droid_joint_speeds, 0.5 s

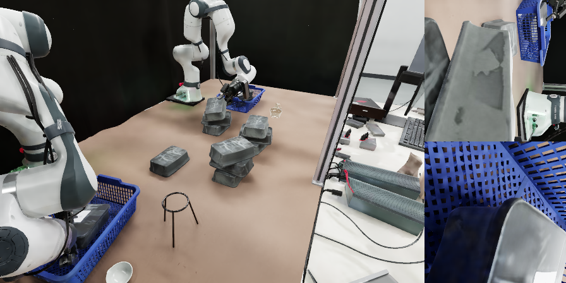R joints -13 33 -14 -111 16 99 91, 393 -678 64, -53 44 -73, -56 46 68, 85. L joints -39 17 34 -142 -82 98 68, 376 261 158, -17 -93 -33, -8 -32 94, 48. Camera 948 -853 630, -42 75 -51, 87 49 0

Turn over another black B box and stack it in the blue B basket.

[0.01, -0.03, -0.02, 0.01, -0.01, 0.09, 0.01, 0.03, -0.05, -0.46, 0.01, -0.08, 0.16, 0.18, -0.49, 0.91]
